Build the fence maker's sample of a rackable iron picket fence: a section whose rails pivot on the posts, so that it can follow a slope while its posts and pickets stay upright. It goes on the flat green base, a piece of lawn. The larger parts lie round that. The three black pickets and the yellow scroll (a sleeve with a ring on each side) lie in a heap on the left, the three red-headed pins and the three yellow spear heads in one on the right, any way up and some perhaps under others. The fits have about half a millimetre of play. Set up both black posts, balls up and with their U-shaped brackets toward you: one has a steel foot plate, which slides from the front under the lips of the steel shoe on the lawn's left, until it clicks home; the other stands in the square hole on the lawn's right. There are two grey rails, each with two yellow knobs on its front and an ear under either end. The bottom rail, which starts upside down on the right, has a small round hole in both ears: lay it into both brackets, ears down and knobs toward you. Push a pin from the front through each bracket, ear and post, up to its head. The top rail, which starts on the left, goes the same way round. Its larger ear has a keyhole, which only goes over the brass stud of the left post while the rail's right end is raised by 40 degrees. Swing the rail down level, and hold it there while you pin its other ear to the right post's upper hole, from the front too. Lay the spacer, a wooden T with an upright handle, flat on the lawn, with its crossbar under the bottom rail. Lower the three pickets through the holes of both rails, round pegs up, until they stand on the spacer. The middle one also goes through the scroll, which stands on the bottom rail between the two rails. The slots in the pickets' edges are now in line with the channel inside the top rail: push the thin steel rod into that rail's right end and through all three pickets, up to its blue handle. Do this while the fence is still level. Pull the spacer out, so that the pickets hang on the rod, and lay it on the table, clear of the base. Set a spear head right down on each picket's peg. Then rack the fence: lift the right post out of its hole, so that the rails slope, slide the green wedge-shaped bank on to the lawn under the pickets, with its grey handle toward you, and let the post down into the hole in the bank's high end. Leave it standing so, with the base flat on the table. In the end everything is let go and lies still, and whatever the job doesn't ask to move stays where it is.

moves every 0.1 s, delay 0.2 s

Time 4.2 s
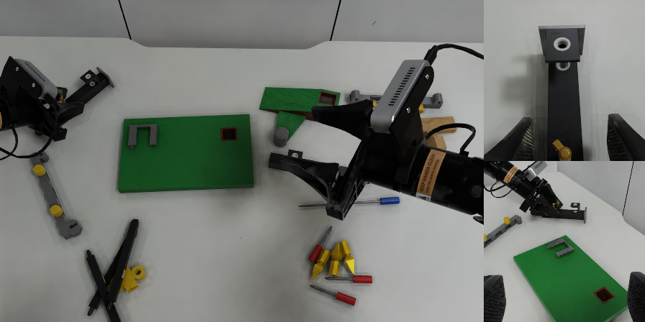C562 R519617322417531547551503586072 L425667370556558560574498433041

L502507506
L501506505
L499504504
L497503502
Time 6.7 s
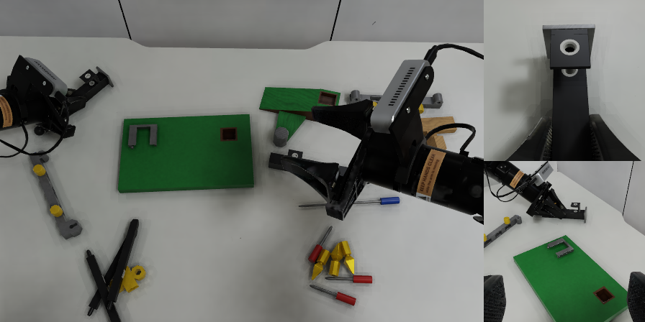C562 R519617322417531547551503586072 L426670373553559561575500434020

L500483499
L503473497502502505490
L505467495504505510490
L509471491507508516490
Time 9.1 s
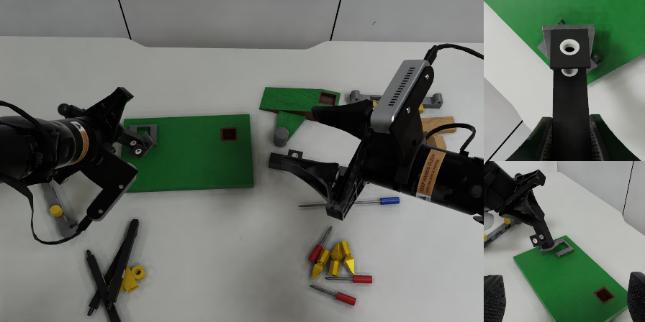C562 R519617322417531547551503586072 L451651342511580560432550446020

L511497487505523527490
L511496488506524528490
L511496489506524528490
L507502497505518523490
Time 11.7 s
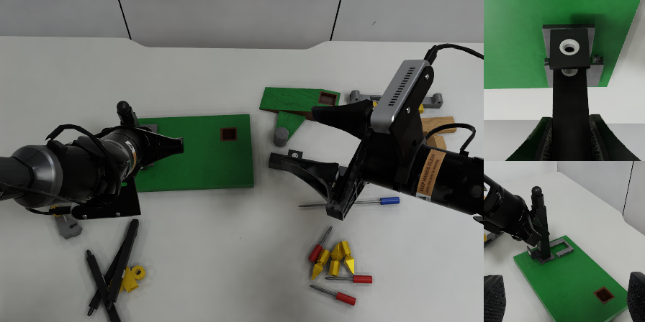C562 R519617322417531547551502586072 L458653342497577564400501494020

L498501499
L498501499
L498501499
L498501499
L500501497
L501500495
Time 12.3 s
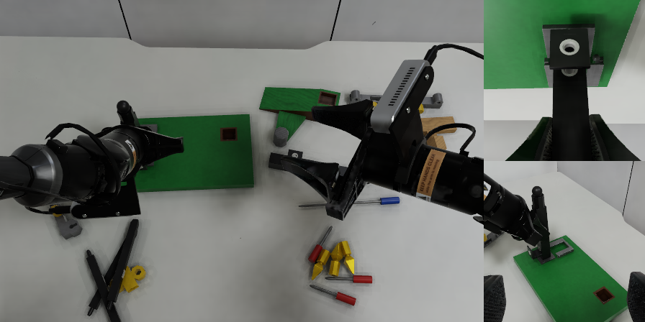C562 R519617322417531547551502586072 L458653342497577564400501494020

L501500493
L499501490
L499501488
L499501486
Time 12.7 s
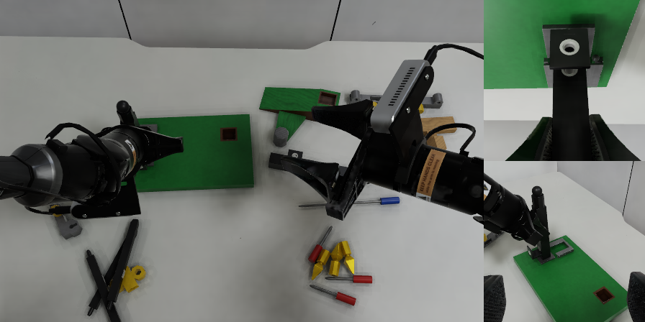C562 R519617322417531547551502586072 L458653342497577564400501494020

L499501491
L499501497
L500501499
L500501501
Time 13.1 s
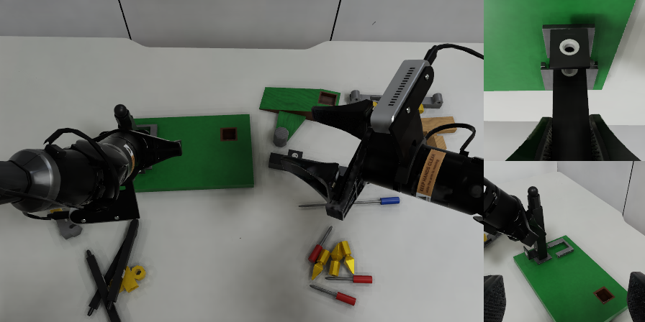C562 R519617322417531547551502586072 L458653340496577564400501492020

L500501504
L500501505
L501501503
L501501501
hold
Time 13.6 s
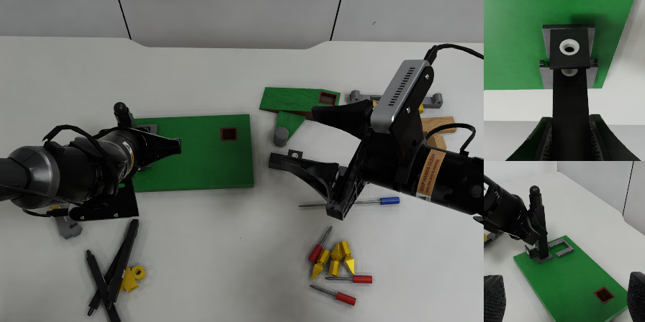C562 R519617322417531547551502586072 L457653341496577564400501493020

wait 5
L501501499
L501501497
L502501495
L502501492
L502501490
L502501488499501501490
L502501491
L502501496
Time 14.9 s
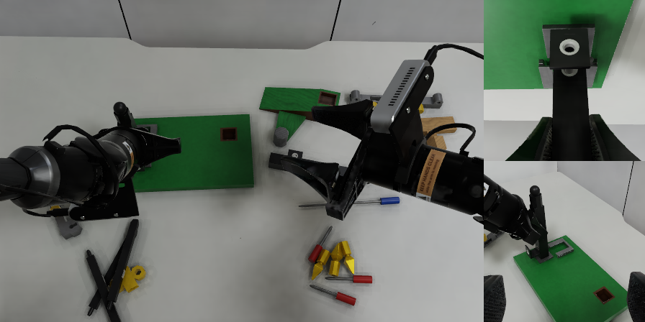C562 R519617322417531547551502586072 L457653341496577564400501493020

L502501498
L501501501
L501501503
L502501503
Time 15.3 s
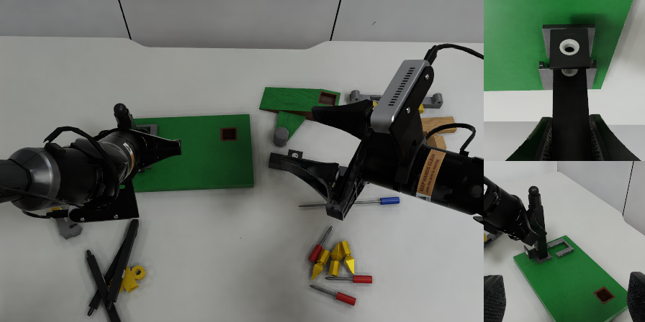C562 R519617322417531547551502586072 L457653341496577564400501493020

L502501503
L502501501
hold
hold
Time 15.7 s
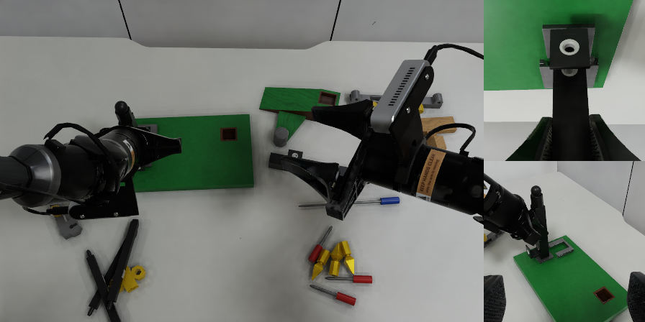C562 R519617322417531547551502586072 L457653342496577563400500494020

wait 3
L501501501
L501501503
L501501504
L500501505
L500501505
L499501505
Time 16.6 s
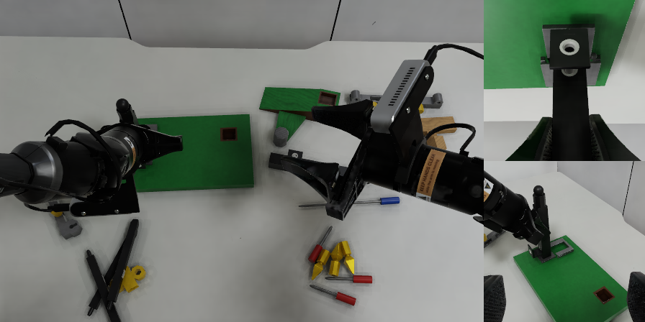C562 R519617322417531547551502586072 L458653343497577563400500494020

L499501506
L499501507
L499501506
L500501508
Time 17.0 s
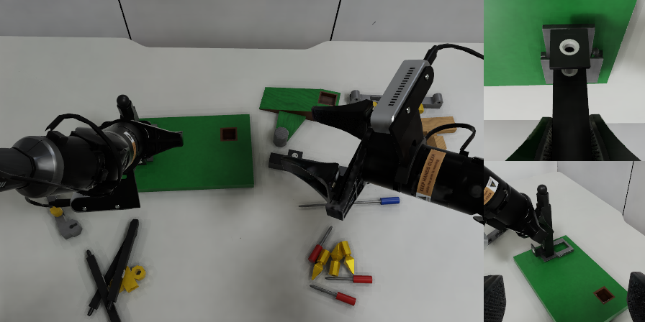C562 R519617322417531547551502586072 L458653344497577563400501494020

L500501510
L500501507
L500501507
L500501507
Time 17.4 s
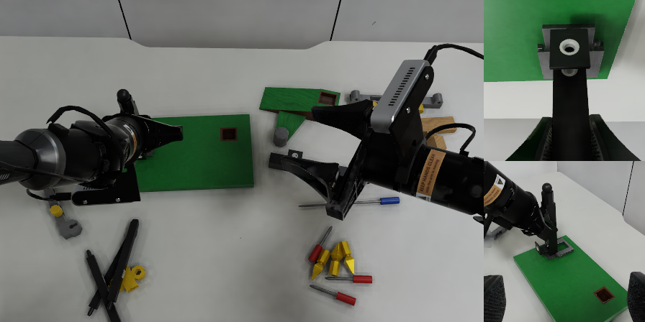C562 R519617322417531547551502586072 L458653347496577563400500494020

L500501507
L500501507
L500501507
L500501506
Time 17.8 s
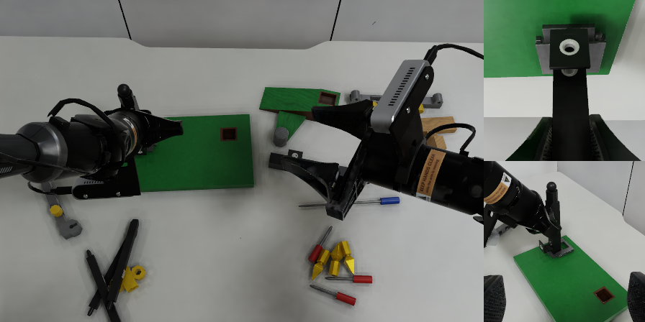C562 R519617322417531547551502586072 L457653349496577563400500494020

L500501507
L500501508
L500501506
L500501503
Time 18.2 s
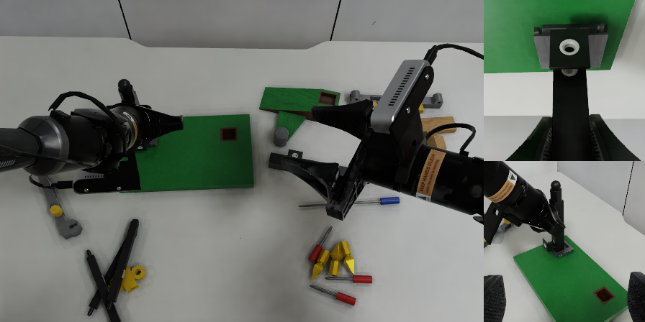C562 R519617322417531547551502586072 L457653352496577563400500494020

hold
hold
hold
hold
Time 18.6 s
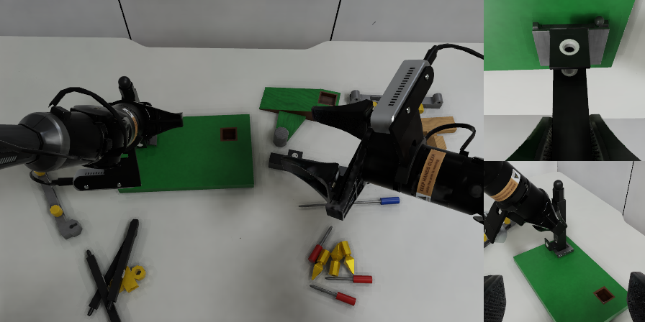C562 R519617322417531547551502586072 L457653352496577563400500494020

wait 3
R507509503492513500495 L501501501500500499514
R515518507485525501495
R523526509477534502493 L501500500500500500511
R529529511474538503495 L502494501
R530529510471538504494 L503482491
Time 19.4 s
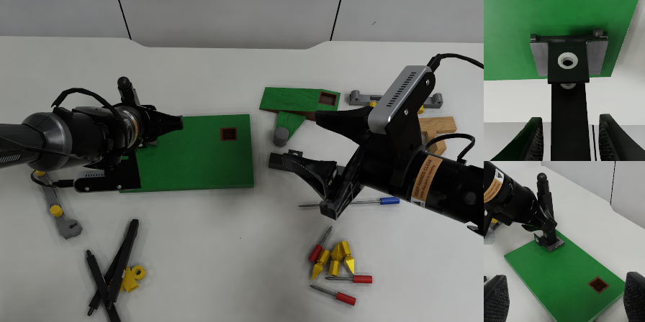C562 R520620323425535556562509578067 L457655352496578562400500494032

R529529509470537505500 L503470482
R528529506469536507495 L500467475500494496500
R526526506469535508500 L497471473498488492500
R523522506469533510495 L493479476496480488500
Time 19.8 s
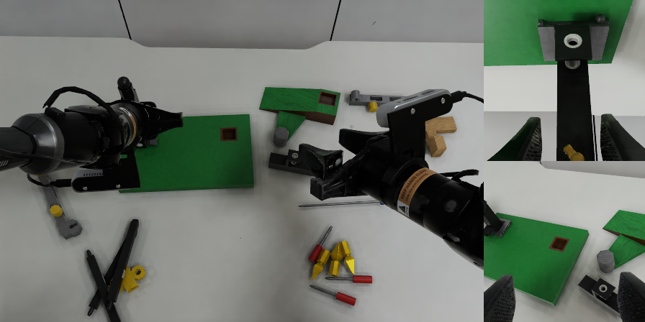C562 R530630327453555569588533534059 L458648349497577563400503493033

R521523504469531511500 L491485479495475485500
R519524502468531512500 L490487481494470481507
R518525501468531513500 L490486482493467477507
R518523501468531515495 L490483484493464474507
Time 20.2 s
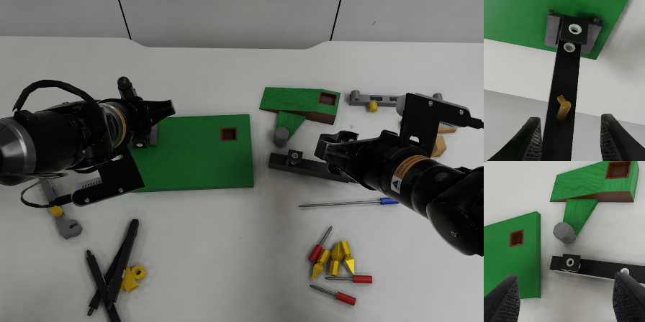C562 R536635330468570564589546494055 L456643343495580560405515471035

R517522500469531517495 L490482485493463473500
R515521499469530518495 L491482485492463473505
R513520499470529519500 L492483485491464472500
R512519498470528521500 L493483485491465472500
